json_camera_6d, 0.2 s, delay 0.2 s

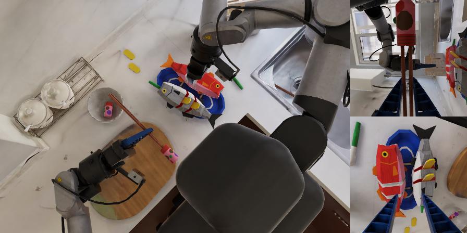R 68 -136 959, -8 38 92, -53 77 -36, 45. L -80 43 836, 83 -55 -5, 12 8 99, 17. Camera 1240, 0 -21 -98
{"right": {"position": [0.068, -0.136, 0.959], "rotation": [0.844, 0.518, -0.139, -0.530, 0.767, -0.363], "gripper": 0.045}, "left": {"position": [-0.080, 0.043, 0.836], "rotation": [0.541, 0.830, -0.134, 0.118, 0.082, 0.990], "gripper": 0.017}}

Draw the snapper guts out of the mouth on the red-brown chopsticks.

{"right": {"position": [0.013, -0.121, 0.948], "rotation": [0.782, 0.596, -0.182, -0.527, 0.477, -0.703], "gripper": 0.044}, "left": {"position": [-0.080, 0.043, 0.836], "rotation": [0.541, 0.830, -0.135, 0.119, 0.083, 0.989], "gripper": 0.010}}
